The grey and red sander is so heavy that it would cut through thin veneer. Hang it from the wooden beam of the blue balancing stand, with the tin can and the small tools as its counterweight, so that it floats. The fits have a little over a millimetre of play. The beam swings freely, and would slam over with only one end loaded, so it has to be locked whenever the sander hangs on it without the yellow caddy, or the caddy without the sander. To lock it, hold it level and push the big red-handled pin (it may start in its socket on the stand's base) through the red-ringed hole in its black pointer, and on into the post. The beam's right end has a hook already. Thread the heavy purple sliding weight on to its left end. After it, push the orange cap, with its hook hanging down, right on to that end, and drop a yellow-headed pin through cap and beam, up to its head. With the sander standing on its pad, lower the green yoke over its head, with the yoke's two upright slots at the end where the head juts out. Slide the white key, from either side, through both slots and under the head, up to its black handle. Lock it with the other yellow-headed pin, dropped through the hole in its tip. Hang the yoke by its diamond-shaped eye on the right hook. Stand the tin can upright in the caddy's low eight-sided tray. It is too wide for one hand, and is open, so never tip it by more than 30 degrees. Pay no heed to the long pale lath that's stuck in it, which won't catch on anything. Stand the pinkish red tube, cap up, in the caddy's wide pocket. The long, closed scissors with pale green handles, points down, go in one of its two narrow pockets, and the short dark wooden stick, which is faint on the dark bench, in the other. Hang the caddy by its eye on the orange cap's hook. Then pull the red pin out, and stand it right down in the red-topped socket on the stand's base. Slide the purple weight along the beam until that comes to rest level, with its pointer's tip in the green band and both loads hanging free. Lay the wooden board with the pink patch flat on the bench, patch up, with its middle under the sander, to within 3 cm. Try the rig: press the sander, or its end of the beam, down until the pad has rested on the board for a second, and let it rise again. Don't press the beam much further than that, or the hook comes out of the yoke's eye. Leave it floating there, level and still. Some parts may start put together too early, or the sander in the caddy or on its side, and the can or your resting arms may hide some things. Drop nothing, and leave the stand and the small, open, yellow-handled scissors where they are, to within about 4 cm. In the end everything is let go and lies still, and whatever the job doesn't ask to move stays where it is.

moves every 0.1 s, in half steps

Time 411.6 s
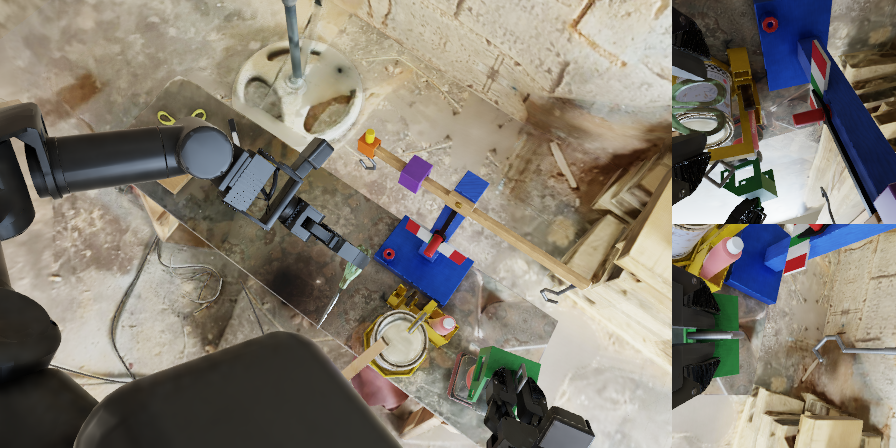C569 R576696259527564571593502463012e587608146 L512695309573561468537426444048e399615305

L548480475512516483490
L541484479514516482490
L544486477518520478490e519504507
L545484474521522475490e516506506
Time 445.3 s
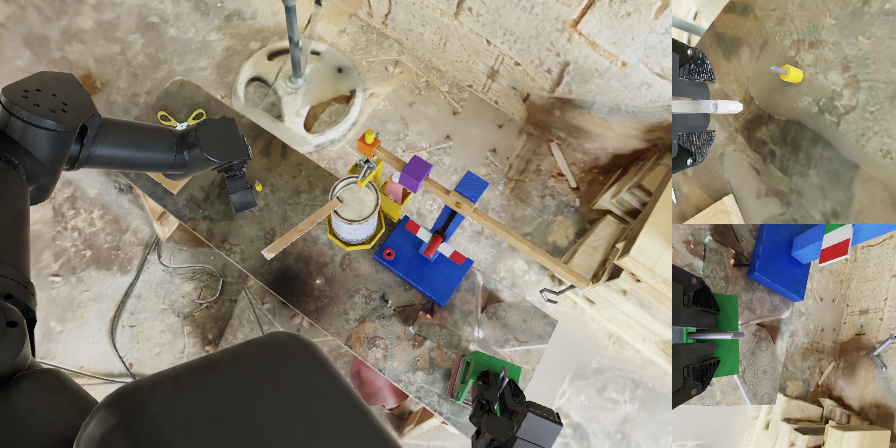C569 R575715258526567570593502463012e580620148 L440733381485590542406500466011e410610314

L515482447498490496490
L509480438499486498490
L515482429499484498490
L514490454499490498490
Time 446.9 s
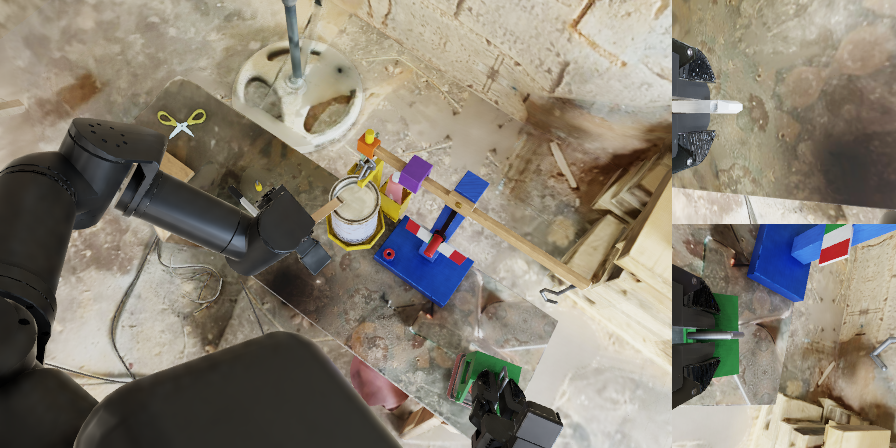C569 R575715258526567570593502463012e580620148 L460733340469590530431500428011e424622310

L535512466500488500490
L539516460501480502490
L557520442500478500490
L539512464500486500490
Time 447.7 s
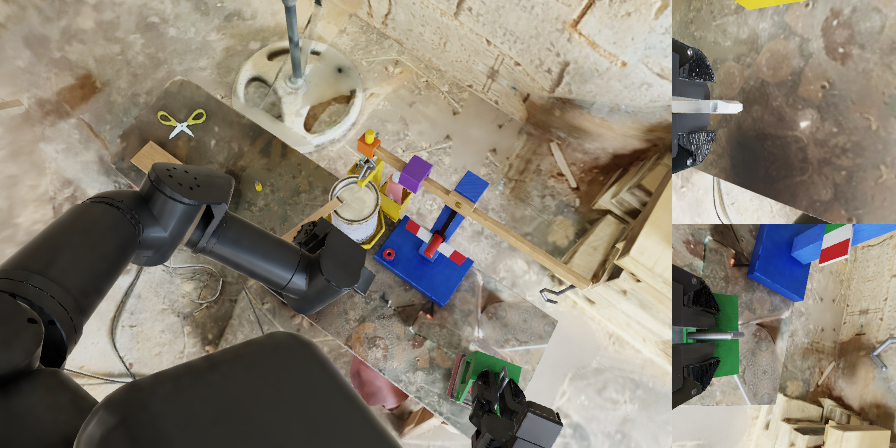C569 R575715258526567570593502463012e580620148 L475738324462590522450500413011e443634302

L526512475500490500490
L522512476500488500490
L523512478500490500490
L518510483500492500490
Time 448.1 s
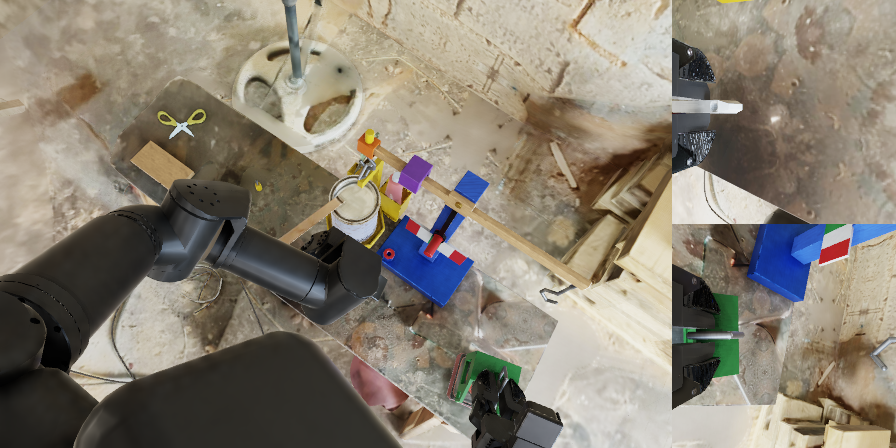C569 R575715258526567570593502463012e580620148 L479741320460590519456500410011e449636298

L511514490
L507516497
L504514498
L504508498e499512483
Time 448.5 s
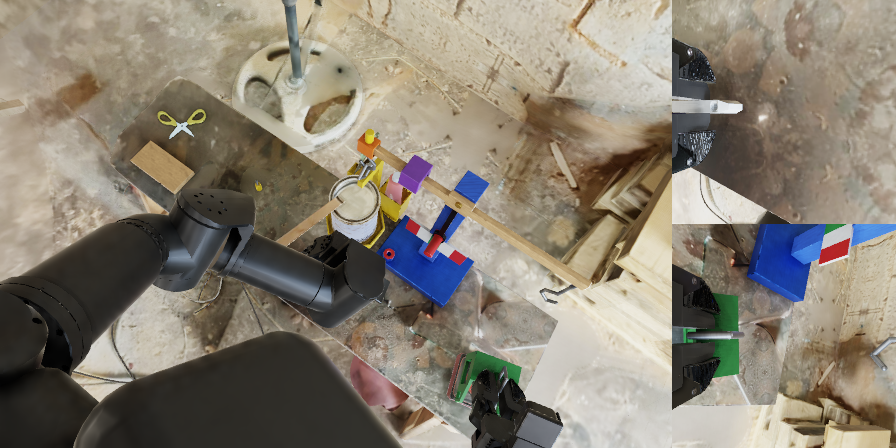C569 R575715258526567570593502463012e580620148 L480743319459589519457500409011e451638295

L504508500e499512483
L502510499
L502510499
L503510501
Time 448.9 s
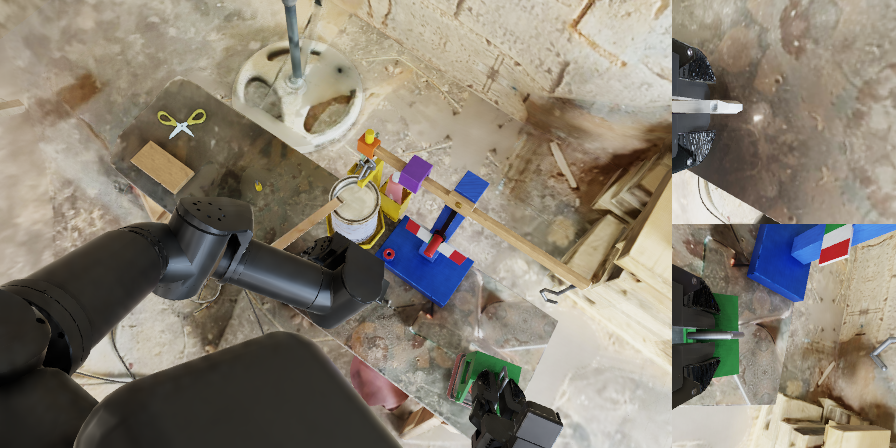C569 R575715258526567570593502463012e580620148 L480745319460590519458500409011e450640293

L503508501
L504504500
L504500500
hold
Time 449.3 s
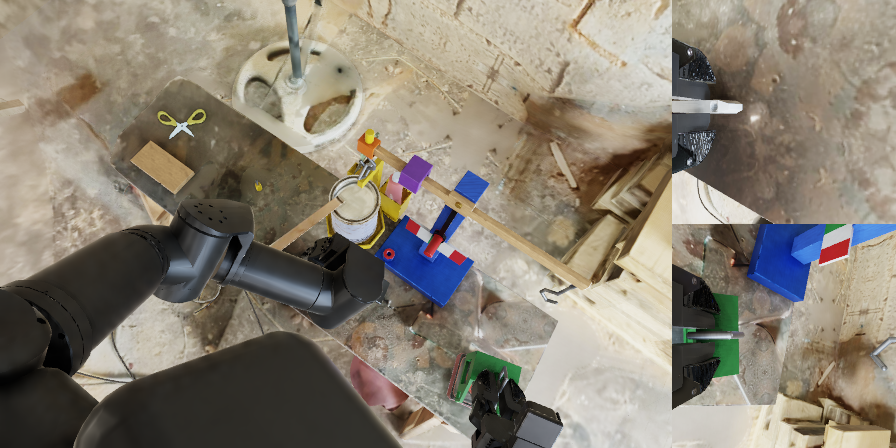C569 R575715258526567570593502463012e580620148 L480746319459589519458500409011e451640292

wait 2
L503500501502500499532
L503500501502500499532
L504500498500500500527
L504500498500500500512
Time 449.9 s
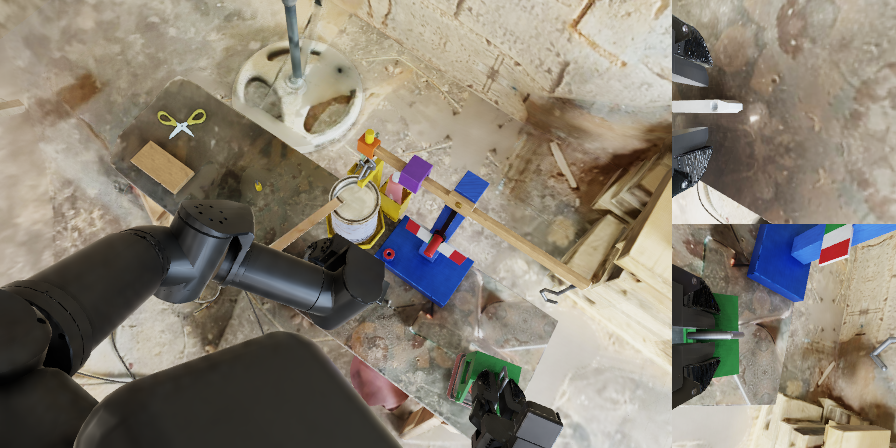C569 R575715258526567570593502463012e580620148 L480746318460589519458500409039e451640292

hold
hold
hold
hold
L495496504497500495500
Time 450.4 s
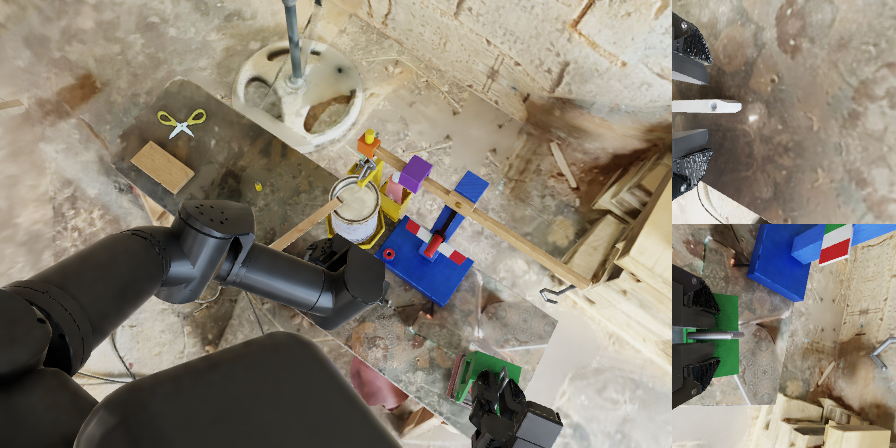C569 R575715258526567570593502463012e580620148 L480746318460590519458500409042e449640292

L492494506495500489500
L479490512490500478500
L474488510486500471500
L465492514486498469500
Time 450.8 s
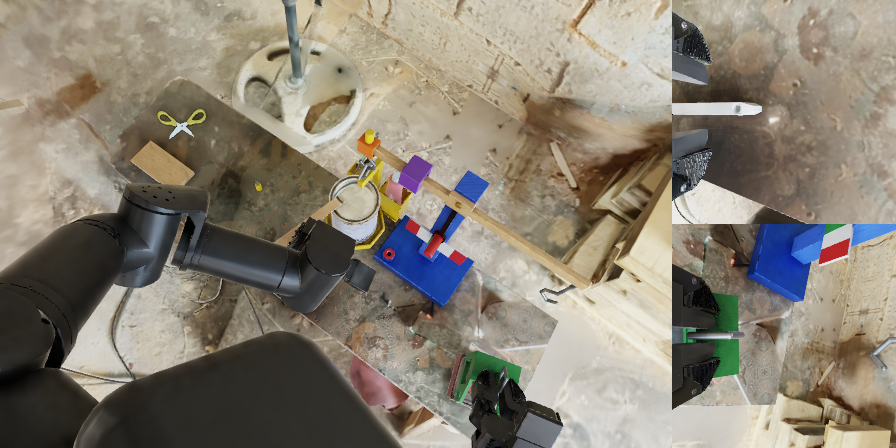C569 R575715258526567570593502463012e580620148 L477744320473595514457500410042e436638297

L469498510484498466500
L468500511484498466500
L465498514484498466500
L465498514484498466500
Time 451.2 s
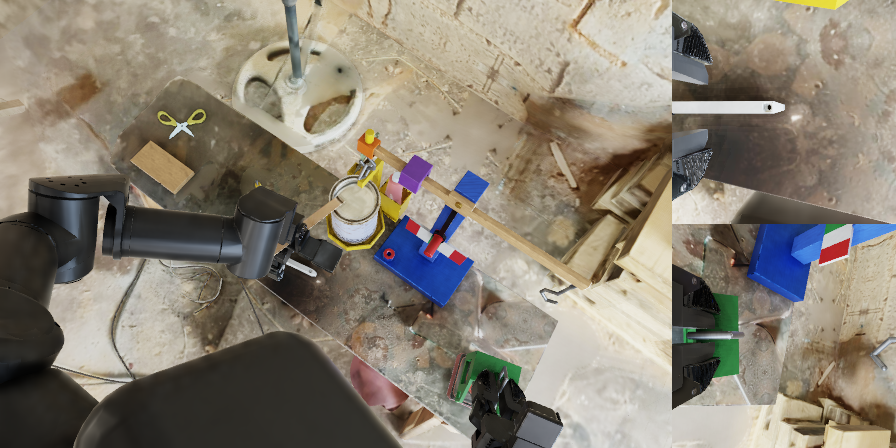C569 R575715258526567570593502463012e580620148 L473744322497600502457501410042e413633297

L463498515485498467500
L463498515485500467500
L460498519485500467500
L458500519484498470500
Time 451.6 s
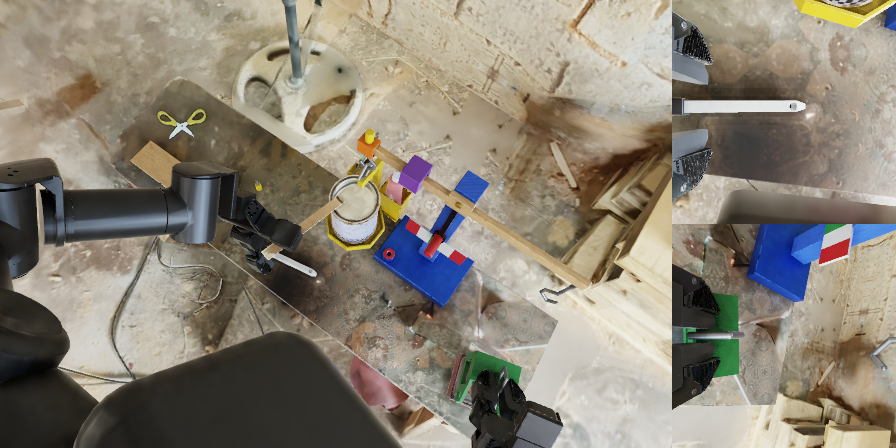C569 R575715258526567570593502463012e580620148 L466743325525596488457500410042e398625296

L462500518485498474500e481472511
L473500513492498482500e493480512
L478502515495498485500
L488504508493500486500
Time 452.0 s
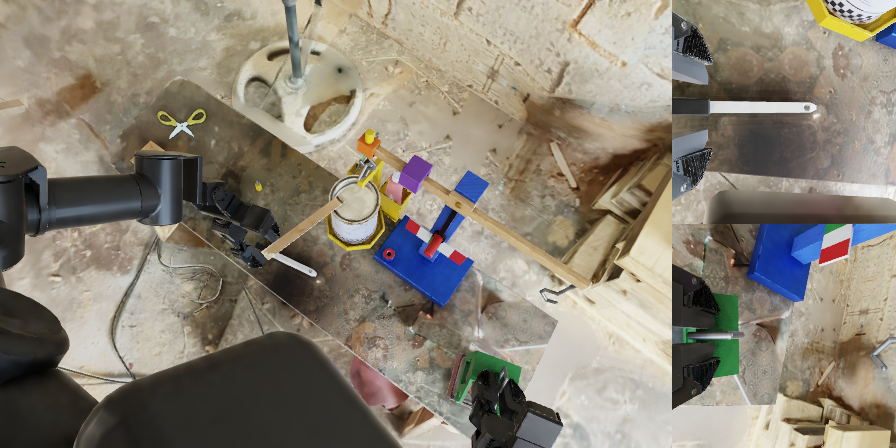C569 R575715258526567570593502463012e580620148 L462743327538591483457501410042e396622297

L484508508495500489500
L489506505495500489500
L491504504496498491500
L491506504497498493500e514506507
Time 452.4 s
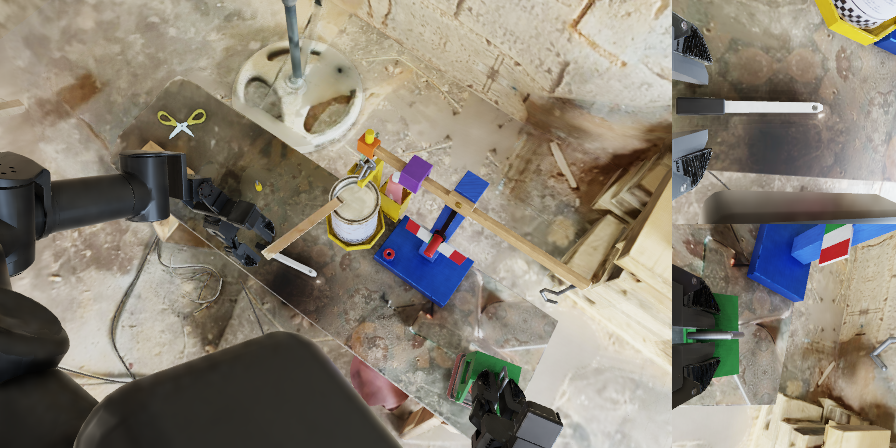C569 R575715258526567570593502463012e580620148 L459744328546587479458501409042e398625296

L495506503497500493500e519508509
L494506505497500493500
L497502504
hold
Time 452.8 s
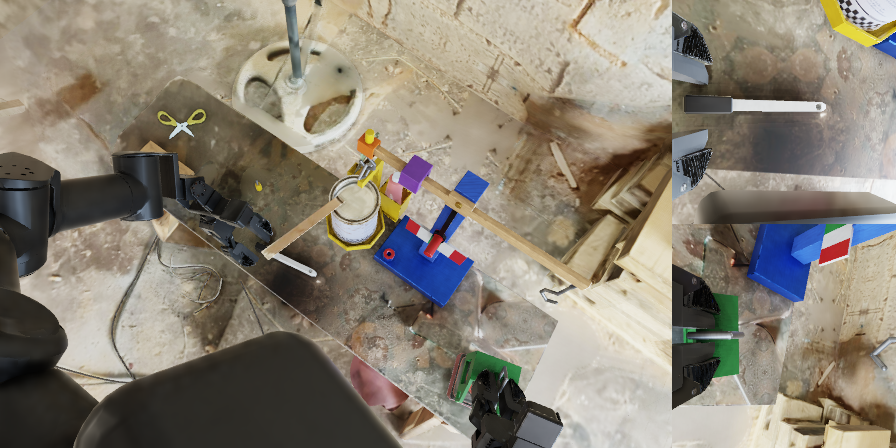C569 R575715258526567570593502463012e580620148 L458745328549584478458500409042e401626297

hold
hold
hold
L503500501500500500460
L501500502500500500460
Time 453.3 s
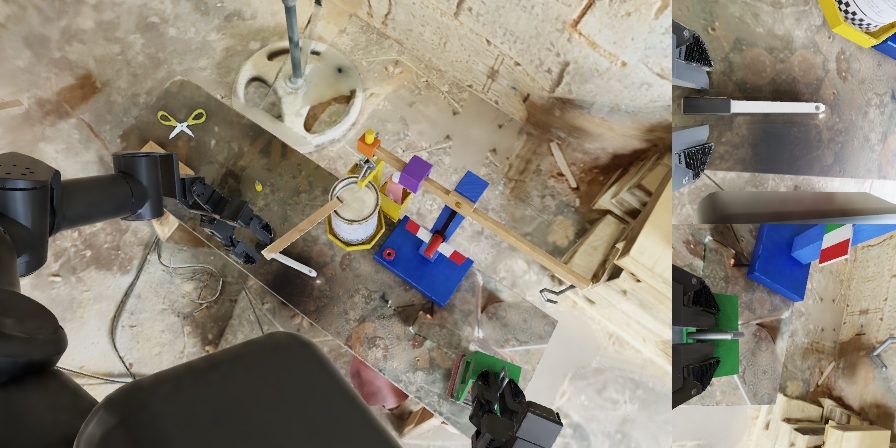C569 R575715258526567570593502463012e580620148 L458745329549584478458500409024e401626297

L500500500500500500467
L500500500500500500485
L500500500500500500485
L500500500500500500485
L500482500
L500462500
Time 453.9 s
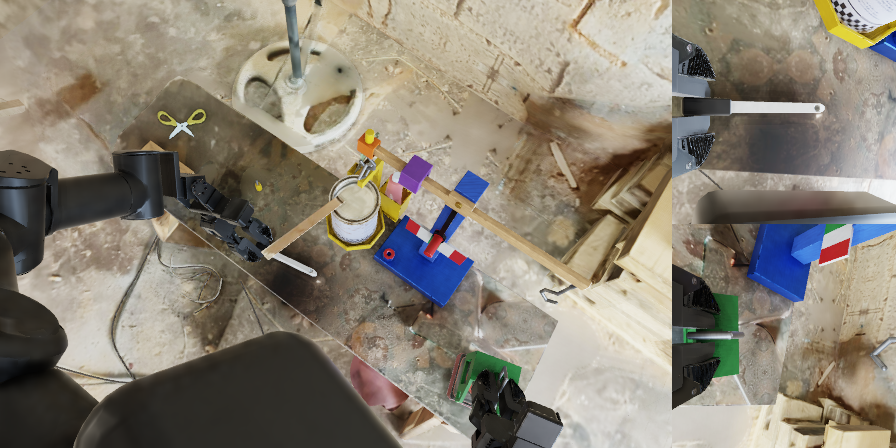C569 R575715258526567570593502463012e580620148 L459743329549584477458500409016e399624297

L515458484
L531464468
L549476448
L550488446499498498490
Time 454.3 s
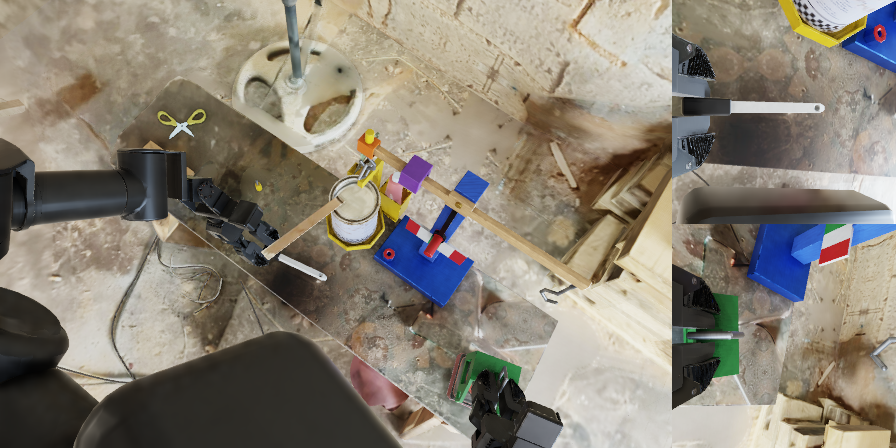C569 R575715258526567570593502463012e580620148 L466737323549584479459501409016e394618298

L552494441e498486510
L531496459e501488513
L531492463
L541494461501498502490
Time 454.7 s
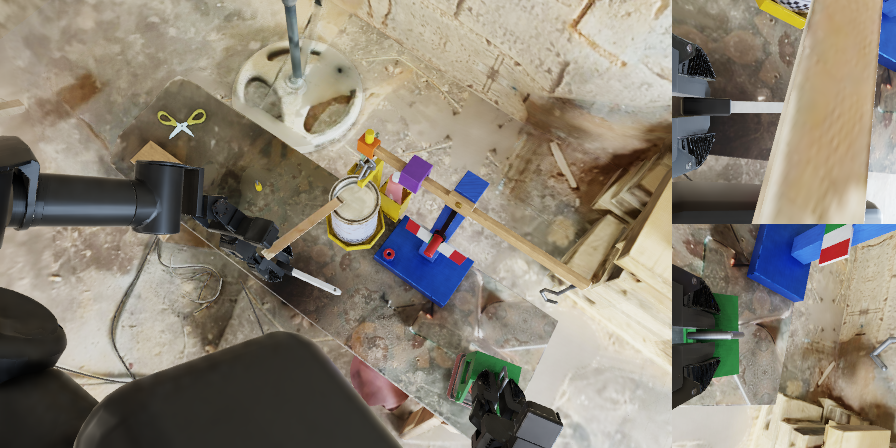C569 R575715258526567570593502463012e580620148 L474736314549584479460501408016e394617299

L556492445
L540492459
L539492460499498498490
L544494457
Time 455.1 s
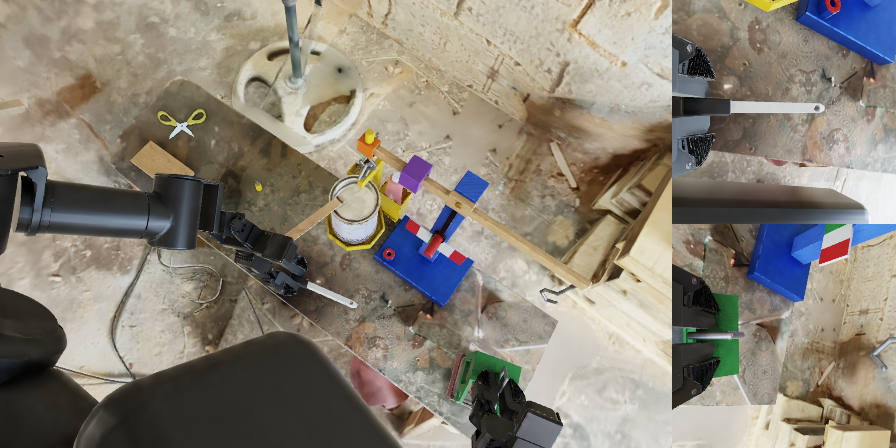C569 R575715258526567570593502463012e580620148 L482735306549585480461501408016e395618299

L556492441
L540494457496500497490
L539494460e514506507
L543496455e519510507
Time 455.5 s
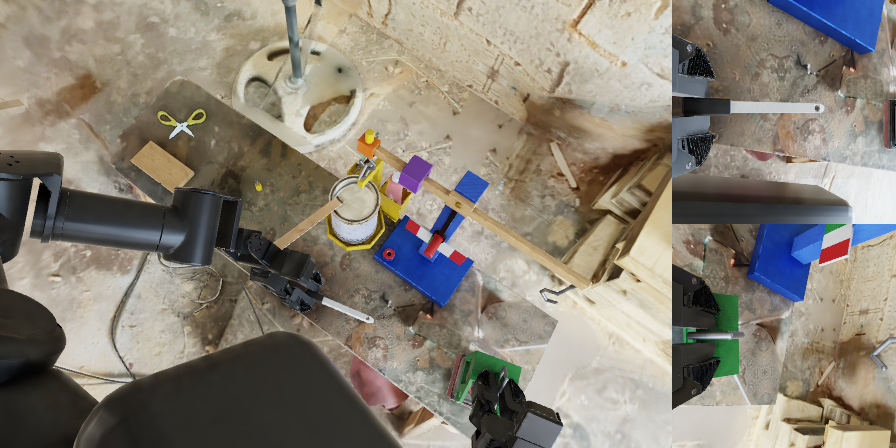C569 R575715258526567570593502463012e580620148 L491734298550584479462500407016e397621299

L559490442499500498490
L540492459
L539492460
L543494455500498500490
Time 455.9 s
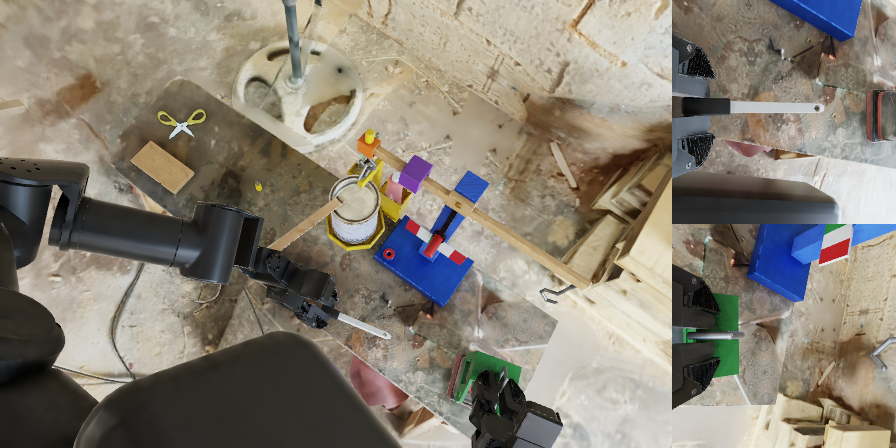C569 R575715258526567570593502463012e580620148 L499733289550584480463500407016e401625298

L559490442
L539492460
L537492461499498498490
L544494457
